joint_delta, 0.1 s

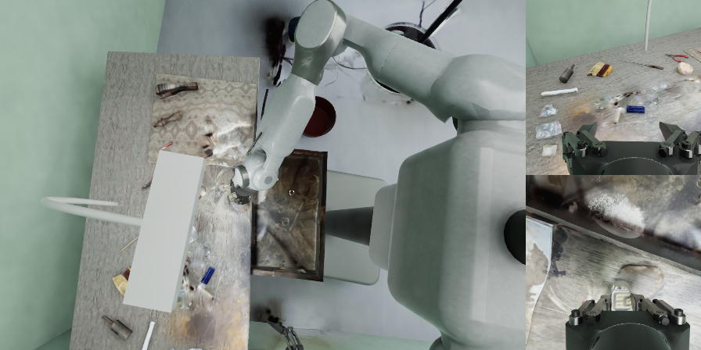R joints 7 57 -77 95 -66 29 -45, 464 -20 115, 29 18 -94, -50 86 1, 29. L joints 116 -68 -72 -135 -24 33 31, 300 345 318, 79 -19 -58, -25 -97 -1, 89. Camera 349 35 1105, 3 -15 -99, -98 -18 0

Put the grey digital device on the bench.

R506502494500504499502490
